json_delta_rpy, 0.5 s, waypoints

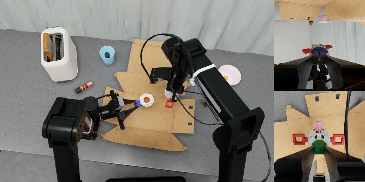R 386 -106 227, 0 -3 -100, -96 27 0, 18. L 346 48 149, 29 -95 -10, 96 29 1, 25. Camera 60 52 956, 40 -2 -92, -2 -100 1

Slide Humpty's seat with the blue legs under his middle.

{"right": {"position": {"x": 1.9, "y": 0.6, "z": -0.5}, "rotation": {"roll": -1.0, "pitch": -0.9, "yaw": -57.9}, "grip": 0.00}, "left": {"position": {"x": -2.5, "y": -0.9, "z": 1.4}, "rotation": {"roll": -0.5, "pitch": -0.7, "yaw": -1.2}, "grip": 0.00}}
